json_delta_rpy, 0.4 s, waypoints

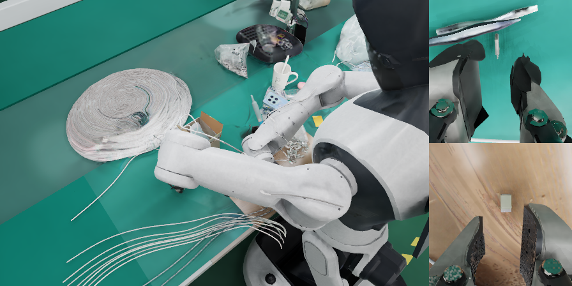R 248 143 36, 1 2 -100, 95 -32 0, 23. L 404 336 31, 2 -1 -100, -38 -93 0, 16. Camera -81 568 1106, 44 -34 -83, -62 -78 0

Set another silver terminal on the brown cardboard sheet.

{"right": {"position": {"x": -0.7, "y": -1.0, "z": -17.4}, "rotation": {"roll": -1.4, "pitch": 0.3, "yaw": -0.5}}, "left": {"position": {"x": -0.4, "y": 0.1, "z": -17.6}, "rotation": {"roll": 0.6, "pitch": 1.1, "yaw": 0.1}}}
